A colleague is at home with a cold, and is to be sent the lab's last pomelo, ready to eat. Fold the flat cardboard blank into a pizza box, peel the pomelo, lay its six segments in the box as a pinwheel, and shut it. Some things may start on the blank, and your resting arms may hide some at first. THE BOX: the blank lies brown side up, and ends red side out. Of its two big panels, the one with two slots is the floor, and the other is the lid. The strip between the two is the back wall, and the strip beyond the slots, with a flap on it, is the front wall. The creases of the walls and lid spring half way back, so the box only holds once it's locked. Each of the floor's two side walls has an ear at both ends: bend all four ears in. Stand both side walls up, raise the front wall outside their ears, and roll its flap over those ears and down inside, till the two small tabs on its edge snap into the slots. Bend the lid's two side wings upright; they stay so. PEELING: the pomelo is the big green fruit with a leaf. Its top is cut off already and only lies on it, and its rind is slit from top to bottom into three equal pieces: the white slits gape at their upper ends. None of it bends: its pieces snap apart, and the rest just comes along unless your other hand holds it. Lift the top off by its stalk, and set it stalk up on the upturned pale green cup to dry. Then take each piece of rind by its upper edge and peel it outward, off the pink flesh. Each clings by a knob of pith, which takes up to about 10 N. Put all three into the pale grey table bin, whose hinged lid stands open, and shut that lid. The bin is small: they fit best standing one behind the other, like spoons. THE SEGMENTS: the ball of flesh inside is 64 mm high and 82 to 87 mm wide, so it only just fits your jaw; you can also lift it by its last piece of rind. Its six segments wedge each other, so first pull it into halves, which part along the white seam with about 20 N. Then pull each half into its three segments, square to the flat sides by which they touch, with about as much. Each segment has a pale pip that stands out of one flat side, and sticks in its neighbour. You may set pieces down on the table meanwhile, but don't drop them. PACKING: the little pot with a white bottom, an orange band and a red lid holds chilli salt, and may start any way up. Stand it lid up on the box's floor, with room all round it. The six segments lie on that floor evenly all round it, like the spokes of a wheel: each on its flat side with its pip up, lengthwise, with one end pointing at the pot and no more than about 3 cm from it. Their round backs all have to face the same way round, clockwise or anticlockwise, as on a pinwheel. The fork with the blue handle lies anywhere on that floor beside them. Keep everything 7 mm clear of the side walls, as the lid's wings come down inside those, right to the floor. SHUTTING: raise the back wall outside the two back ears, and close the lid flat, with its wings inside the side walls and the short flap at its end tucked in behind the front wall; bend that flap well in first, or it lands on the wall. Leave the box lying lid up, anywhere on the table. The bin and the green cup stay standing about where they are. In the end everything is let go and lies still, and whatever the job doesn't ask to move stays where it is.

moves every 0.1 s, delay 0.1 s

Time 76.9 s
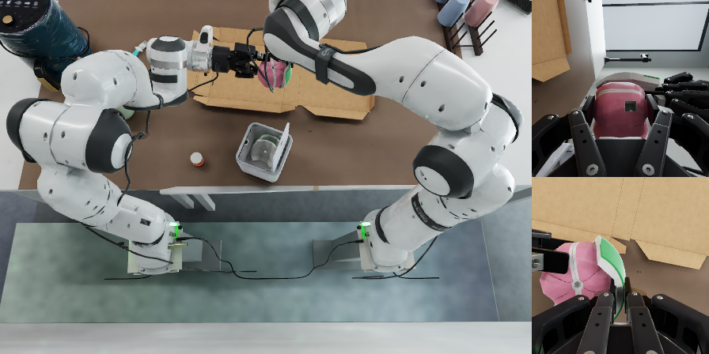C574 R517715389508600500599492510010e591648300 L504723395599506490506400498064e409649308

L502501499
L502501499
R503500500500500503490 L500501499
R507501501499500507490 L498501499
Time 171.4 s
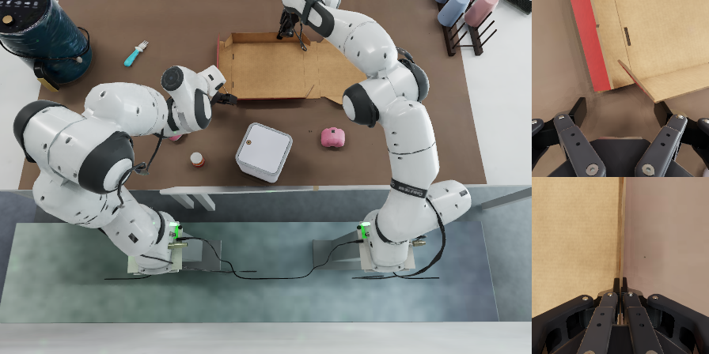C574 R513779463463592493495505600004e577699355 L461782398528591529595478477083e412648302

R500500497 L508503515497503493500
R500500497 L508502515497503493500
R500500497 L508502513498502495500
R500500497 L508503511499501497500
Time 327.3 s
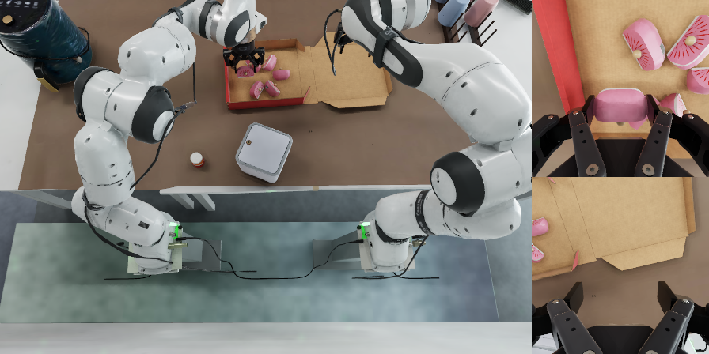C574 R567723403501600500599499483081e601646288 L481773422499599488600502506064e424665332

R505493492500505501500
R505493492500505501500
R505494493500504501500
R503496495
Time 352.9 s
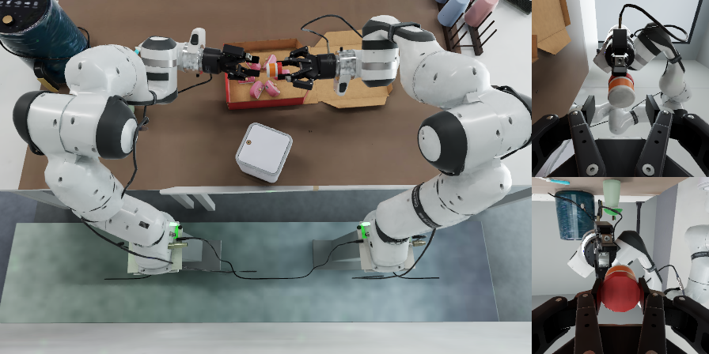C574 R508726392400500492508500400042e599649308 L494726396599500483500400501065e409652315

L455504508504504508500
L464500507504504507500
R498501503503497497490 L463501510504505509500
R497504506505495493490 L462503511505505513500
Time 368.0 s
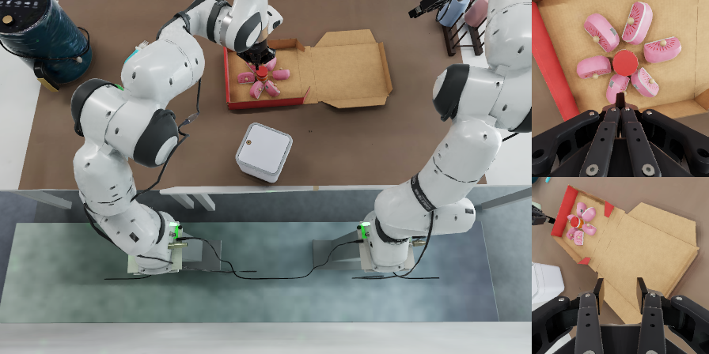C574 R614723439432573495562561550039e617662332 L494757416503600499599497488000e430659318

R492493506500498505500 L534498498500493504500
R492493505500498505500 L540497496501493504500
R492493505500498505500 L532497498501494504500
R493493506500498505500 L534498497501494504500
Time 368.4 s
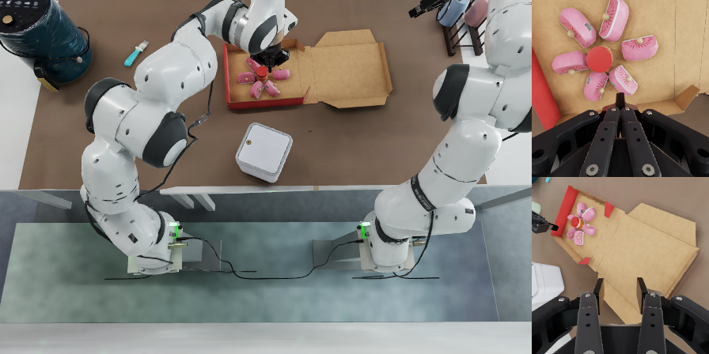C574 R614722439432573495562561550039e617662332 L507757413503600499600497492000e435662320

R493493506500498505500 L535498498500493504500
R493493506501498505500 L540498497500493504500
R493493506501498505500 L531498499501494503500
R493493506501498505500 L530507499501495503500
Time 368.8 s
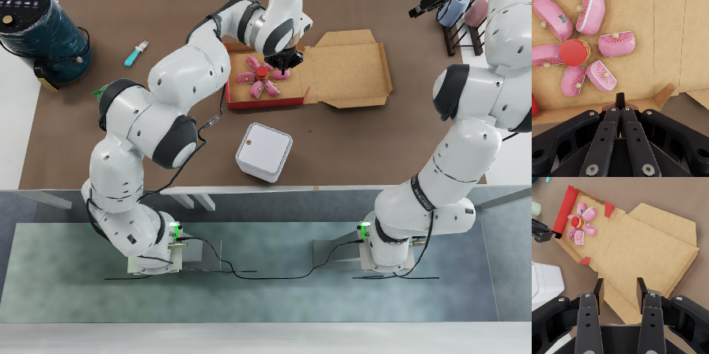C574 R614722439432573495561561550039e617662332 L516757411503600499600497496000e439665321

R493493506501498505500 L526513500501495503500
R493493506501498505500 L524515499500494503500
R495495505500498504500 L521513500501495503500
R498498504 L515513502501496503500
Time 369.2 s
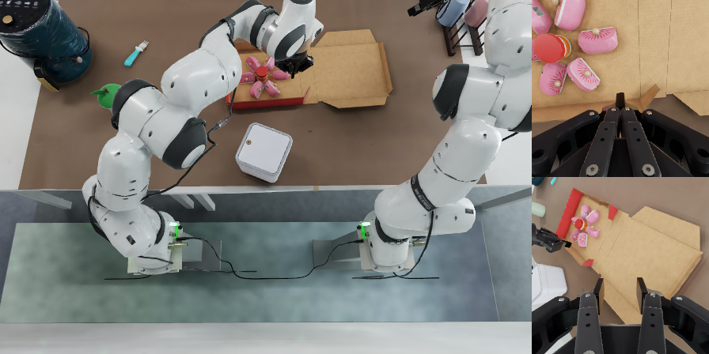C574 R613721439430571495560562551039e617663333 L524760409502600499600498499000e443669322

R500500503 L509512503501496502500e507511508
R501499502 L506511504501497502500e504509508
L504510505501497502500
R501498500 L502508506502497502500
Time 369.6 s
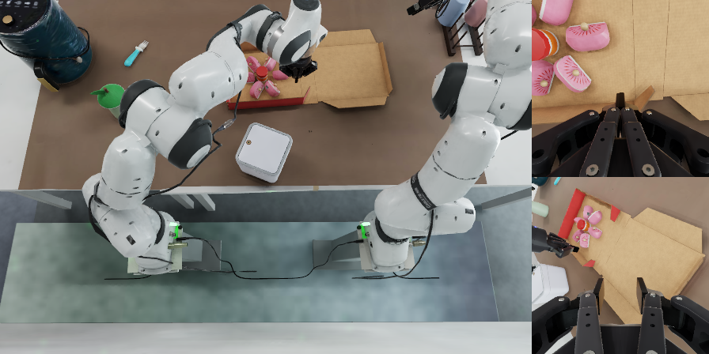C574 R612721440429570494558563551039e617664334 L527765408501600498600499500000e445671324

L502508507502497501500
L502508507502497501500
L502509506502497501500
L502506505502497502500
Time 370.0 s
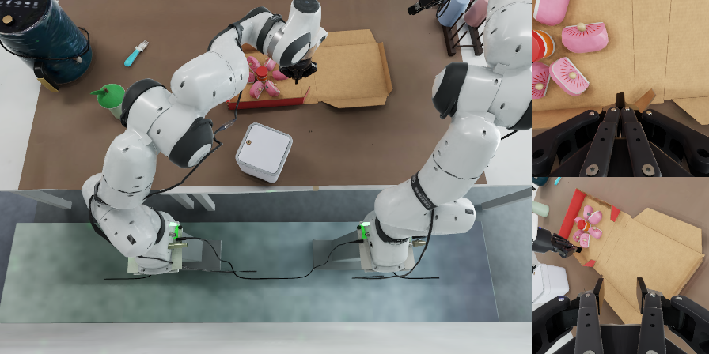C574 R613721440429570494558563551039e618664335 L527768408501600498600499500000e446672324

L501504504502497502500
L501501504502497502500
L501499505502498501500
L501499505502498501500
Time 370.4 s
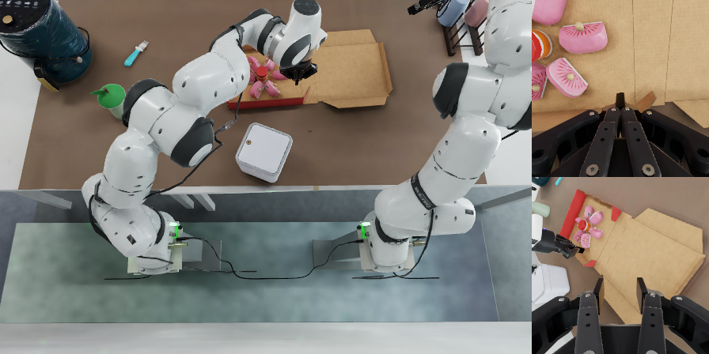C574 R613721440429570494558563552039e618664334 L527769408501600498600499500000e446673325

L500499505502498502500
L500499504502498502500
L500499504502498502500
L500499504502498502500
L500499504502498502500
L500499504502498502500
L501499504
L501499503
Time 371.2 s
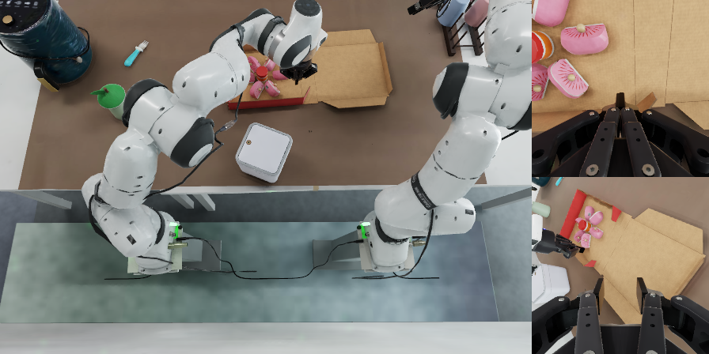C574 R613721440429570494558563552039e618664334 L527769409500600499600500501000e446673325

L501500503
L500501502
L500501502
L500501502
L500501502
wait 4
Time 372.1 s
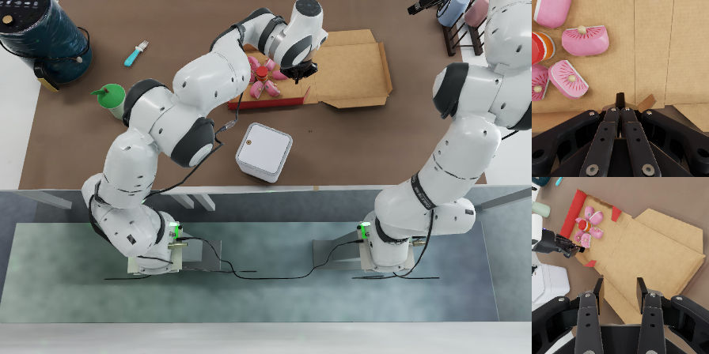C574 R612721440429570494558563552039e618664334 L527769409500600500600500502000e446673325

hold
hold
hold
hold
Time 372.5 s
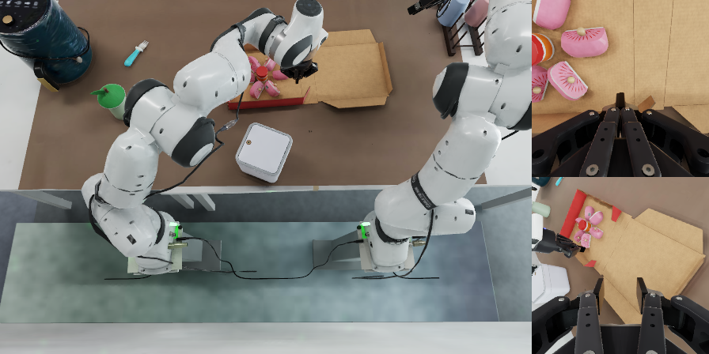C574 R612721440429570494558563552039e618664334 L528769410500600500600500502000e446673325

hold
L480487505499500500514
L460475511499500500510
L449470513499500500516
L443468511
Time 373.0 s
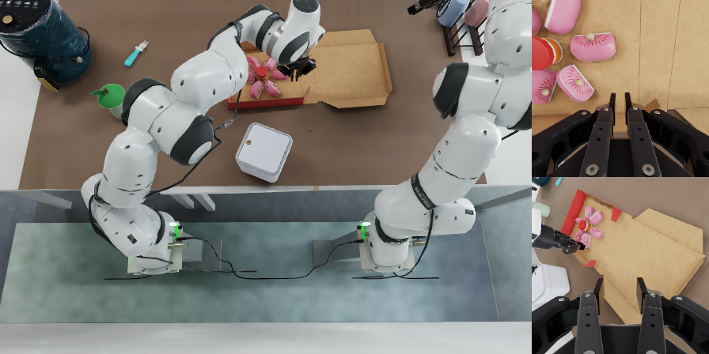C574 R612721440429570494558563552039e618664334 L523767413499600500600501504012e445672326

L444471505500503499507
L457480497500504500500
L458487494499506500505
L456492495499507500505
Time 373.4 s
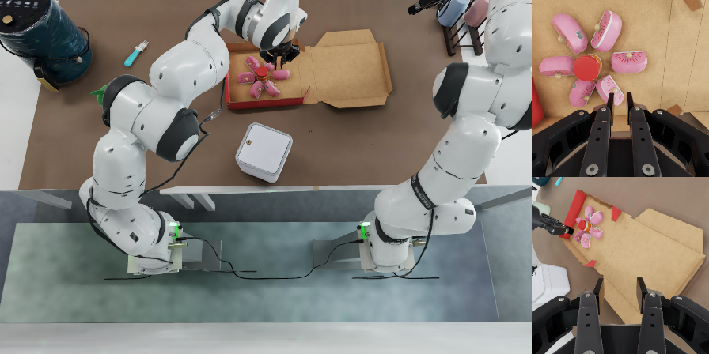C574 R612721440429570494558563552039e618664334 L509758418500600500600500504018e437666325

L450494499499507500500
L457495498500506499500
L456496499500506499500
L455497499500507498500
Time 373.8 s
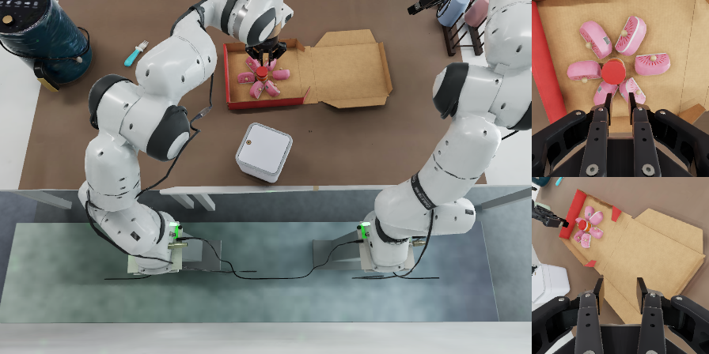C574 R612721440429570494558563552039e618664334 L498757420498600499600502500023e433663324

L450499500501508498500
L459499499501507498500
L457499499501507498505
L456499499501507498505
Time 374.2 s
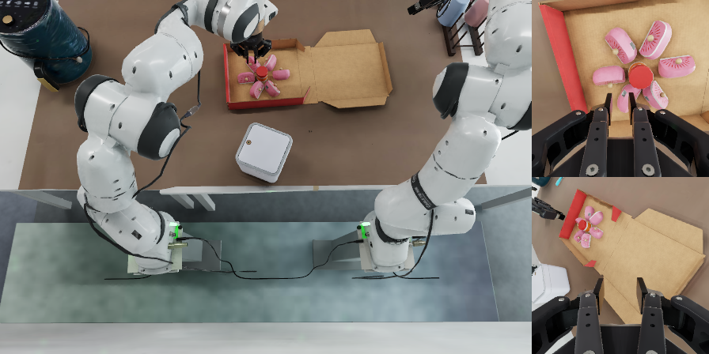C574 R612721440429570494558563552039e618664334 L485757423498600499600502495023e428660322

L452499501501508498505
L460499499501507498500
L458499499501507498500
L457499499501507498500
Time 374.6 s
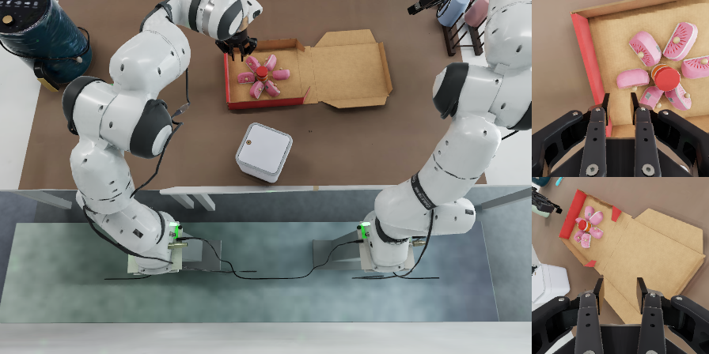C574 R612721440429570494558563552039e618664334 L475757425498600499600502491028e425659322

L452500501501508498500
L460500499501507498500
L459499499501507498506
L458499500501507498506
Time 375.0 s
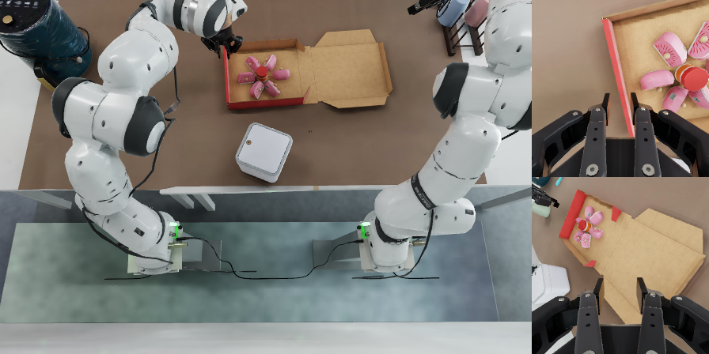C574 R612721440429570494558563552039e618664334 L463757428498600498599502486028e421657321

L453499501501508498505
L461499499502507498500
L460499499502507497500
L459499499502507497500
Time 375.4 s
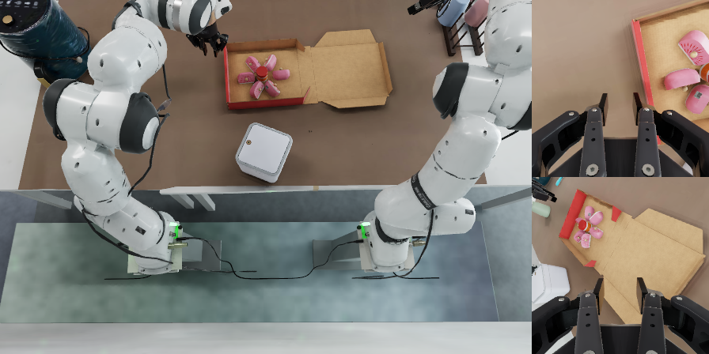C574 R612721440429570494558563552039e618664334 L450757430498600499598502481034e418656321

L454499500501508497500
L462499499501506498500
L462500499501506497506
L461500499501507497506
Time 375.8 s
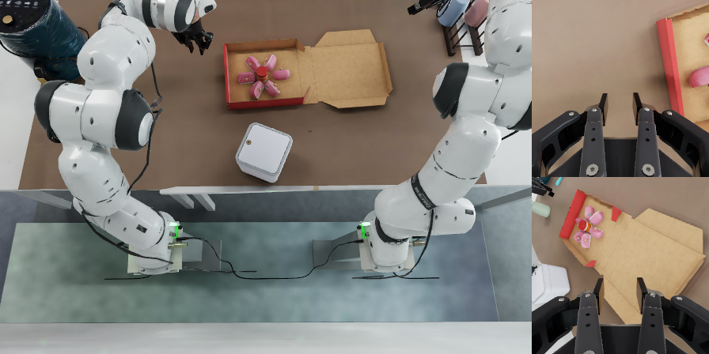C574 R612721440429570494558563552039e618664334 L438757433497600499597502476034e415656321

L456500500501508497505
L464500499501506497500
L463500500501506497500
L463500500501507496500
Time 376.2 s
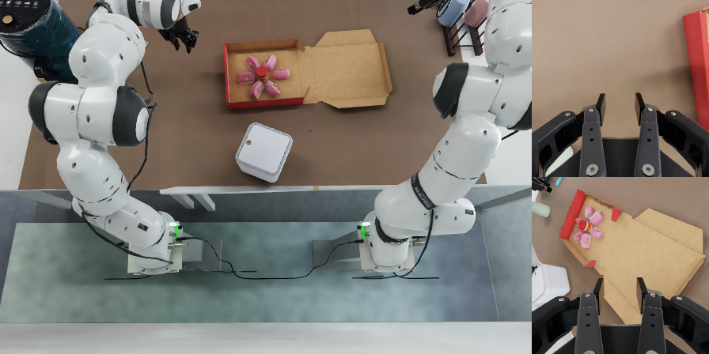C574 R612721440429570494558563552039e618664334 L427757435497600498596503472040e413656322

L458500502501508496500
L467501500501506496500
L466501502501506496505
L466502503501506496505
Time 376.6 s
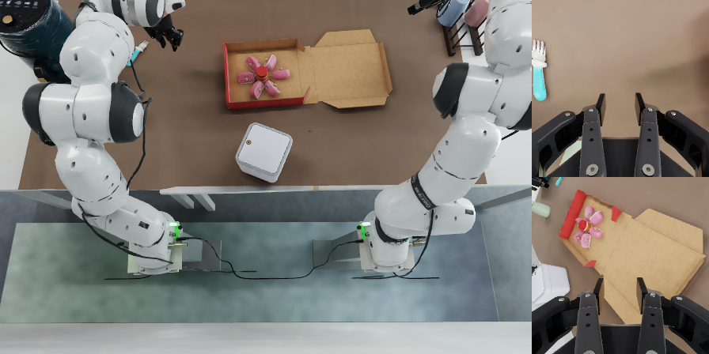C574 R612721440429570494558563552039e618664334 L415757437496600498594503466040e410656323

L461502505501507496500
L468503505501505496500
L467503507501505495500
L466503510501506495500
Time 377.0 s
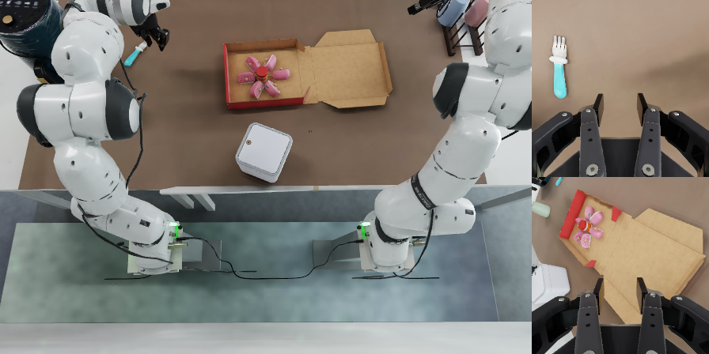C574 R612721440429570494558563552039e618664334 L403757437496600498592503462045e408656323

L461503512501507495500
L469503511501506496500
L468503511501506496506
L467503511501506496506
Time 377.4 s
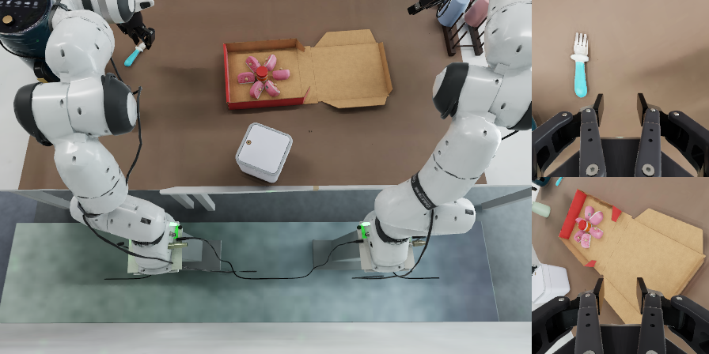C574 R612721440429570494558563552039e618664334 L391757440496600499590503458045e405657326

L462503512501506496505
L470503509500505496500
L470511509500505496500e489509514
L472519509500506496500e489511516
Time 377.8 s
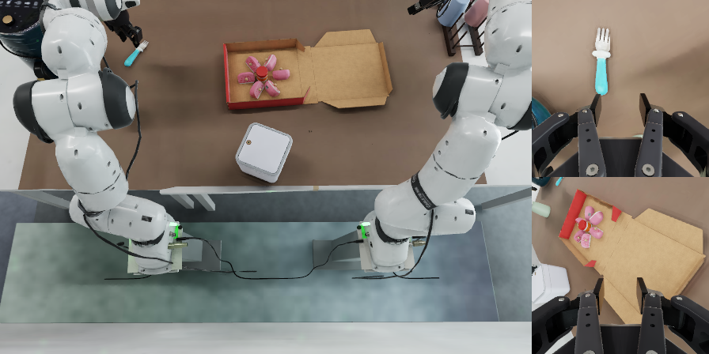C574 R612721440429570494558563552039e618664334 L379758443496600499588503453050e403659330

L474522509501505495500
L482532509501504496500
L491537509502503496500
L500536508503503496500
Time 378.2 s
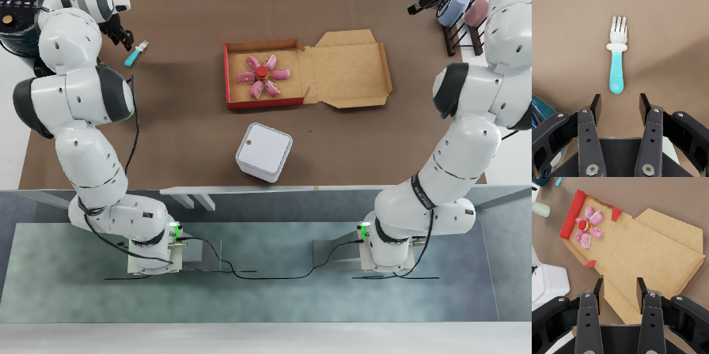C574 R612721440429570494558563552039e618664334 L371765443497600497587501451050e400662333

L504533506503502496500
L504528504503502496500
L503523502503502496500
L502518500503502496500
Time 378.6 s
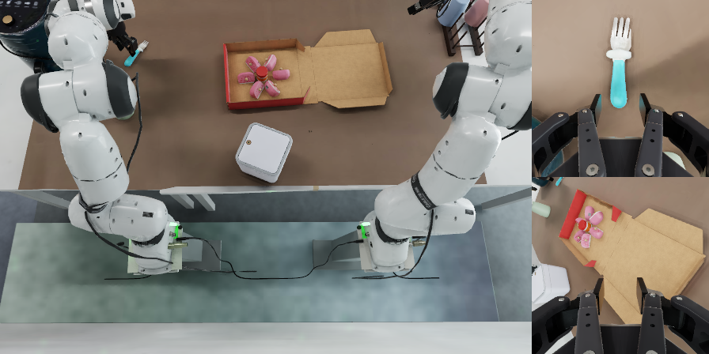C574 R612721440429570494558563552039e618664334 L371775445497600497587501450050e401665338

L501514499503501496500
L501512499503501496500
L502511499503501496500
L502511499503501496500
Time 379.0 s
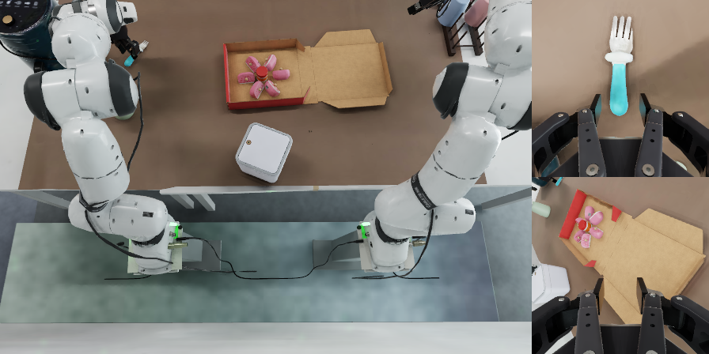C574 R612721440429570494558563552039e618664334 L371779445497600497587501450050e401667340

L502511499503501496500
L502510500503501496500
L502508500503501496500
L502505500504501496500
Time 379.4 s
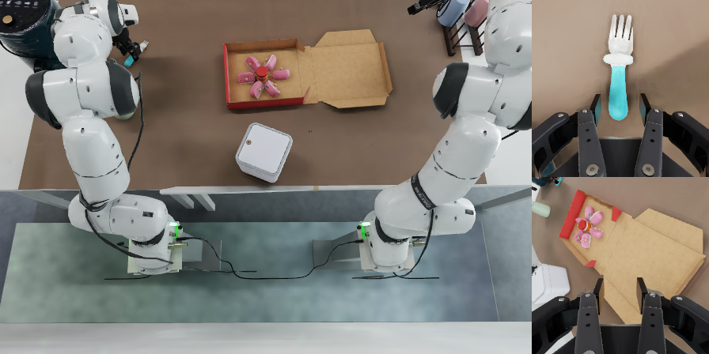C574 R612721440429570494558563552039e618664334 L371782445497600496587501450050e401668340

L502503500504501496500
L501501499503502497500
L501501498503502497500
L501501498503501497500
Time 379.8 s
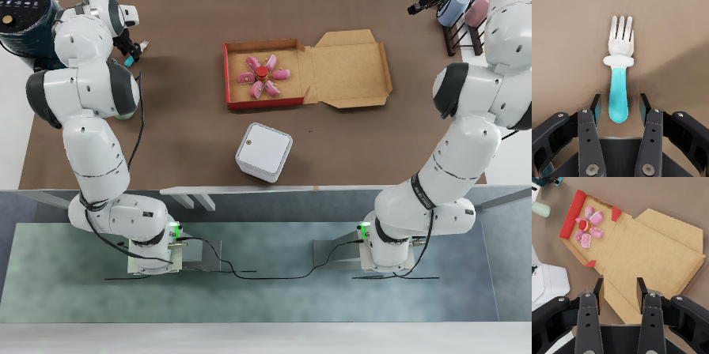C574 R612721440429570494558563552039e618664334 L371782445497600497587501450050e401668341

L501501498503501497500
L501501498503501497500
L501501498503501497500
L501501498503501497500
L501501498503501497500
L501500497502501497500
L500499497
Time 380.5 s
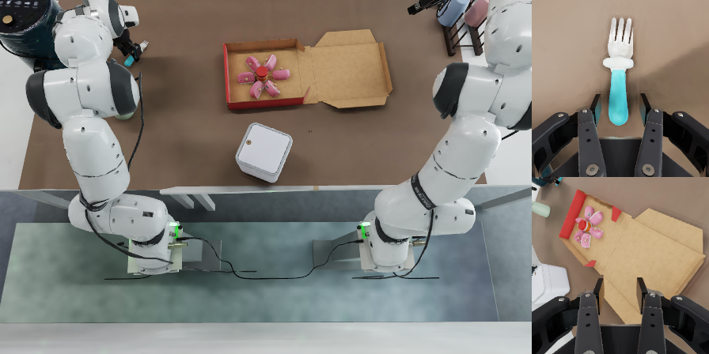C574 R612721440429570494558563552039e618664334 L372783446498600498586501449050e401668341

L500497497
L501495498
L501495498
L501495498
L501495498
L501495498
L501496498
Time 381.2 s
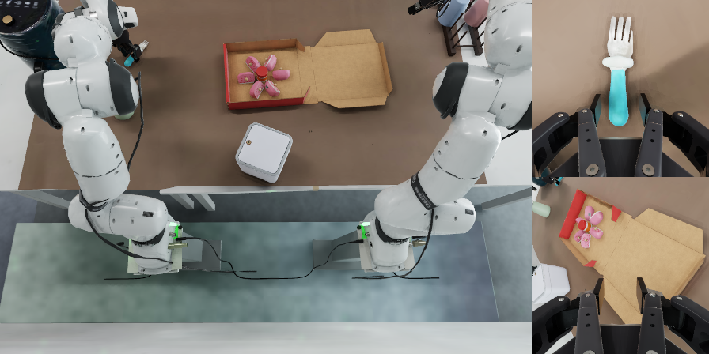C574 R612721440429570494558563552039e618664334 L372783446500600499586500449050e400668341

L501497498
L501499498
hold
hold
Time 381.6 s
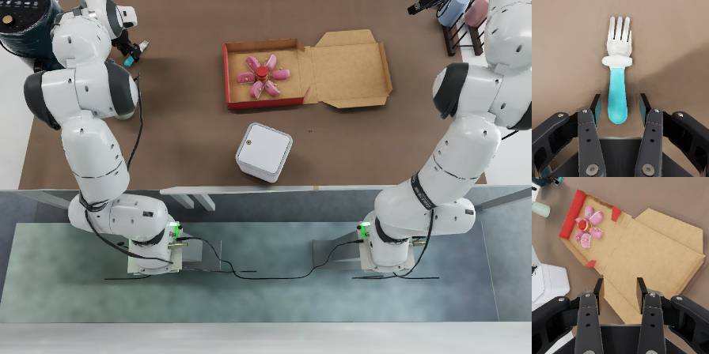C574 R612721440429570494558563552039e618664334 L372782445500600499586500449050e400667340

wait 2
L500503499
L500505499
L500508500
L500509500
L500508501
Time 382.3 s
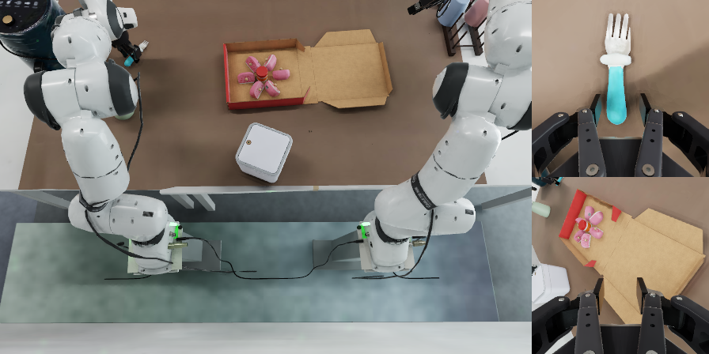C574 R612721440429570494558563552039e618664334 L372784444500600499586499449050e400667340

L500506502
L501505503
L501504503
L501504503500500500460
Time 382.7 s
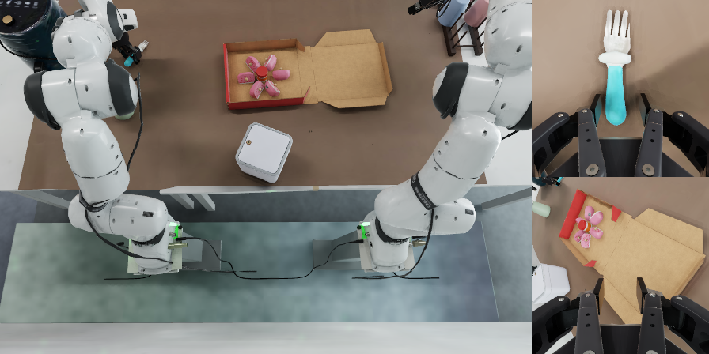C574 R612721440429570494558563552039e618664334 L372784444500600499586499449050e400667340

L501504503500500500460
L500504503500500500460
L500504503500500501470
L500504503500500501473
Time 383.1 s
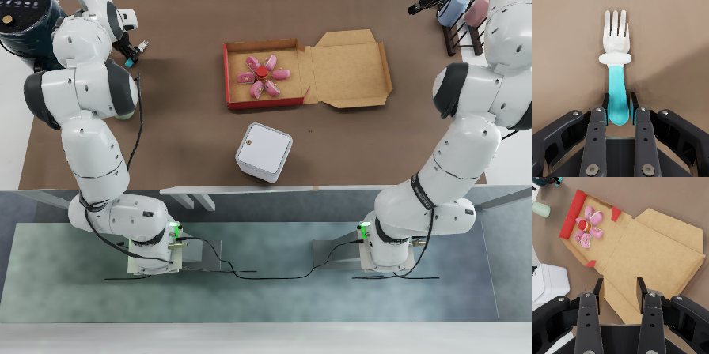C574 R612721440429570494558563552039e618664334 L372784444501600499586499449027e400667340

L500504503500500501473
L500504503500500501473
L500504503
L500504502
L500504502
L499504502
L499504502
L499504501
L499504501
L499504501
L499504501
L499504501
L499504501
L499504501
L499492501
L499480501
L500456501
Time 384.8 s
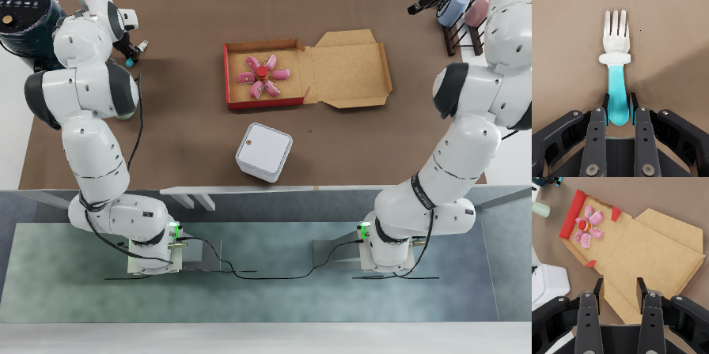C574 R612721440429570494558563552039e618664334 L372784444500600500586500449027e401667340

L500433501
L516424494499498500490
L530424488499496500490
L542445482499494501490
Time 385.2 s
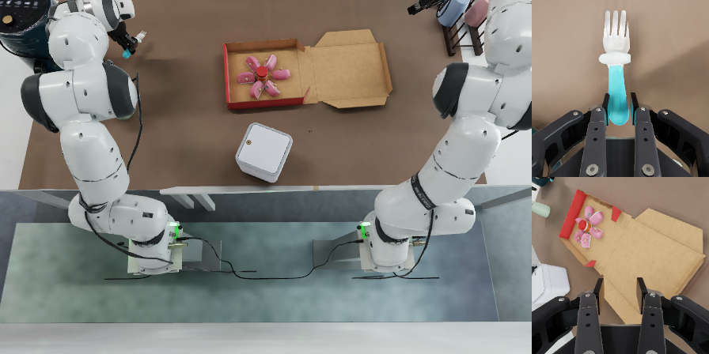C574 R612721440429570494558563552039e618664334 L375771446501600501586499449027e401664336

L546466479498494502490
L546483477498494502490
L532492479497495502490
L530493480498495502490
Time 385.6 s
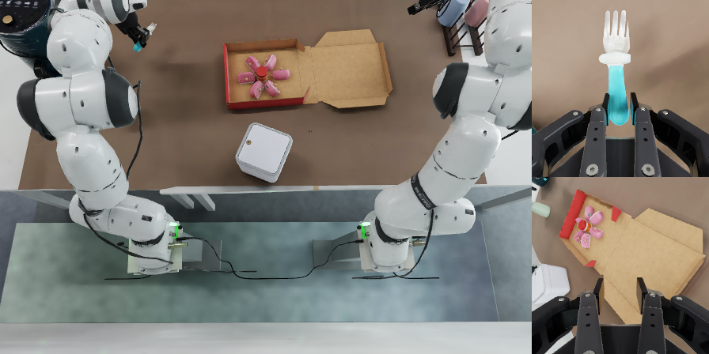C574 R612721440429570494558563552039e618664334 L390762444501600501588499453027e404659330

L530490481499494502490
L536488480500494502490
L529487483500495502490
L532486482501495501490
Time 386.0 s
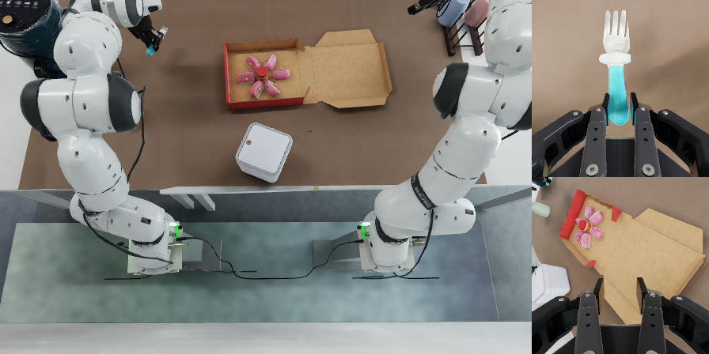C574 R612721440429570494558563552039e618664334 L401763441501600499590499457027e407658328

L533487482501495501490
L537487481501494502490
L529488483500495502490
L531488484500495502490
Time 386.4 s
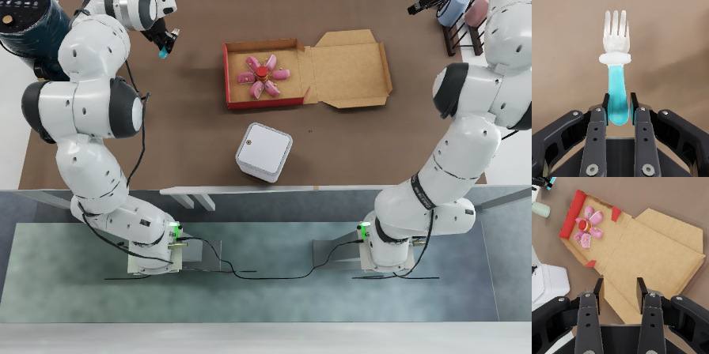C574 R612721440429570494558563552039e618664334 L412762438502600499592498461027e409657325

L532488484501495502490
L536488483501494502490
L527488485501495502490
L529487484501495502490
